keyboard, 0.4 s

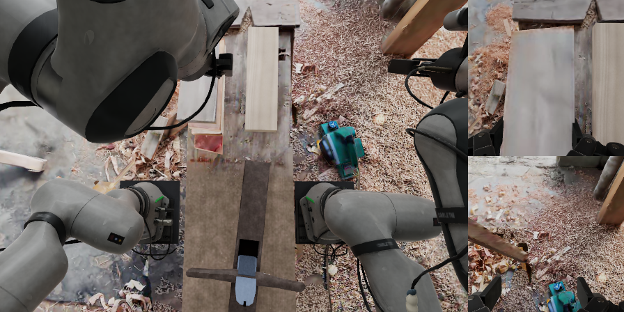R 411 517 260, 1 87 50, 100 0 -3, 89. L -68 471 218, 3 97 23, 100 -2 -5, 74. Camera 1175, 1 100 9, 100 -1 0

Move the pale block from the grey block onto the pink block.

L> d8 f34 s3 x40
